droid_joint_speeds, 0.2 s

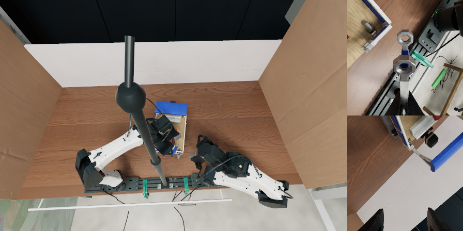R joints 63 27 52 -72 41 -94, 152 -196 269, 82 16 -55, 31 70 65, 42. L joints -54 82 76 -67 26 -8, 112 -36 213, -22 -46 -86, -71 -53 46, 4. Camera -149 -35 1010, 51 -3 -86, -5 -100 0

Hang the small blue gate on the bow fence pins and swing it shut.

[-0.33, 0.02, 0.15, -0.27, 0.05, 0.02, 0.56, -0.04, 0.12, 0.08, -0.09, -0.07, -0.16, 1.00]
